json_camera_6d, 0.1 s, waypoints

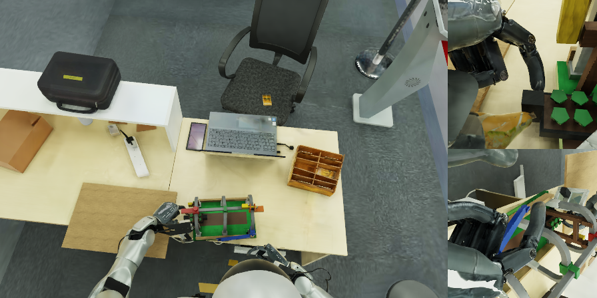R 98 409 1087, -98 21 5, -20 -96 21, 38, tips 26 106 128, 18 150 137, 2 107 74, -19 110 78, -39 109 74. L -163 294 1282, 53 47 71, -15 87 -46, 25, tips 55 -113 114, 58 -145 129, 28 -105 68, 7 -114 72, -12 -119 68. Camera 1320, 1 -46 -89
{"right": {"position": [0.098, 0.409, 1.087], "rotation": [-0.089, -0.196, -0.977, -0.195, -0.958, 0.210], "gripper": 0.038, "thumb": [0.026, 0.106, 0.128], "index": [0.018, 0.150, 0.137], "middle": [0.002, 0.107, 0.074], "ring": [-0.019, 0.110, 0.078], "little": [-0.039, 0.109, 0.074]}, "left": {"position": [-0.163, 0.294, 1.282], "rotation": [0.837, -0.140, -0.530, -0.147, 0.874, -0.464], "gripper": 0.025, "thumb": [0.055, -0.113, 0.114], "index": [0.058, -0.145, 0.129], "middle": [0.028, -0.105, 0.068], "ring": [0.007, -0.114, 0.072], "little": [-0.012, -0.119, 0.068]}}

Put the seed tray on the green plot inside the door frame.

{"right": {"position": [0.098, 0.410, 1.088], "rotation": [-0.092, -0.194, -0.977, -0.196, -0.958, 0.209], "gripper": 0.040, "thumb": [0.026, 0.107, 0.127], "index": [0.018, 0.149, 0.137], "middle": [0.002, 0.107, 0.074], "ring": [-0.019, 0.110, 0.078], "little": [-0.039, 0.109, 0.074]}, "left": {"position": [-0.177, 0.282, 1.261], "rotation": [0.831, -0.134, -0.539, -0.155, 0.876, -0.457], "gripper": 0.026, "thumb": [0.055, -0.114, 0.114], "index": [0.057, -0.144, 0.129], "middle": [0.028, -0.105, 0.068], "ring": [0.007, -0.114, 0.072], "little": [-0.012, -0.119, 0.068]}}
